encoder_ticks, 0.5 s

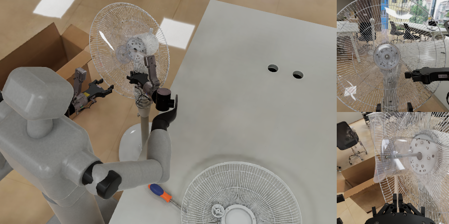R joints 44 10 -48 -60 41 20 34, 552 133 144, 32 91 -28, 88 -39 -27, 2. L joints 28 1 8 -127 -2 25 10, 428 185 149, 96 -1 -27, 0 -100 4, 55. Camera -286 -682 1505, 46 34 -82, 59 -80 0
2546,2159,1498,1367,2513,2271,2431,2,2369,2061,2144,599,2023,2329,2159,55

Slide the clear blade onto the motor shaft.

2558,2147,1496,1402,2510,2258,2444,0,2369,2061,2144,599,2023,2329,2159,54
